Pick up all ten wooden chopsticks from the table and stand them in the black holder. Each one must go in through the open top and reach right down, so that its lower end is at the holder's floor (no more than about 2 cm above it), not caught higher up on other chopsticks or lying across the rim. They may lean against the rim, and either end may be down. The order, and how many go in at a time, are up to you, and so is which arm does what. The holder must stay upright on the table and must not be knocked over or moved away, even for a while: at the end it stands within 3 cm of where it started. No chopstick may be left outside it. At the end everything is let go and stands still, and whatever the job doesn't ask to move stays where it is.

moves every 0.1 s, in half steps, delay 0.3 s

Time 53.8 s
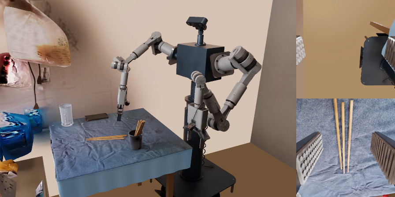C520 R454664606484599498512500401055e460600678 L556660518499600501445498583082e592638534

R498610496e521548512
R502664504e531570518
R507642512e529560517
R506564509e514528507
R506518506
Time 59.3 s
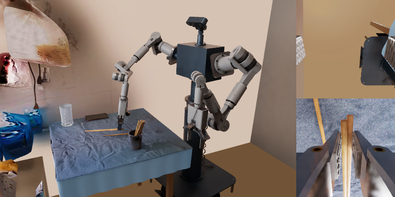C520 R454680605484599499512501401012e463607679 L556660518499600501445498583082e592638534

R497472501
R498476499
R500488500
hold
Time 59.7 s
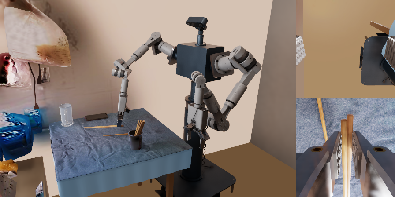C520 R454674605484599499512501401012e462603678 L556660518499600501445498583082e592638534

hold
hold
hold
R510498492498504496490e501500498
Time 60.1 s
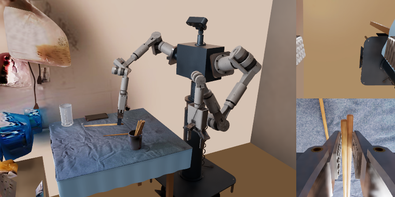C520 R454672605484599499512501401012e461602678 L556660518499600501445498583082e592638534

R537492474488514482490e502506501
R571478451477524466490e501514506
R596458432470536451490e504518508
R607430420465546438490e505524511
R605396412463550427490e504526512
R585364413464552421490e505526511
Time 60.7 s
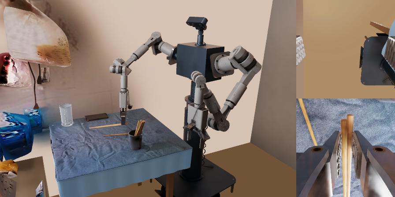C520 R465667598501599488496488401012e461603678 L556660518499600501445498583082e592638534

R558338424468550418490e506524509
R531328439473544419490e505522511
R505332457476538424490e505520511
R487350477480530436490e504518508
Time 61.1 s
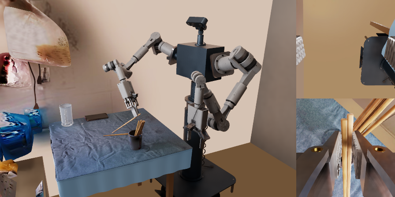C520 R485642579541579455449479416012e462609681 L556660518499600501445498583082e592638534

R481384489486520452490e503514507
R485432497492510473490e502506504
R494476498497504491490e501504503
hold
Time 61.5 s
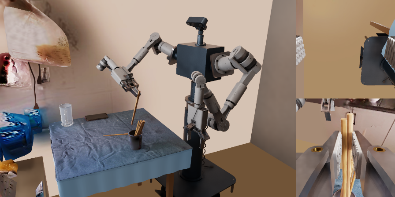C520 R486608571559543431424501435012e463613683 L556660518499600501445498583082e592638534

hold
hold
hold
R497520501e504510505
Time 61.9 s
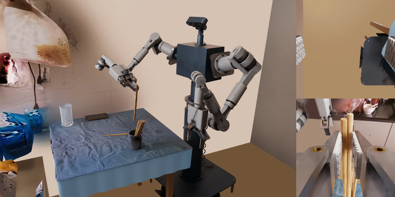C520 R485602570559536428422505438012e464614684 L556660518499600501445498583082e592638534

R492574502e514534519
R489634505e528560533
R494666513e537570542
R501656520e537564542
R505608518e526542529
R503546509e511518512
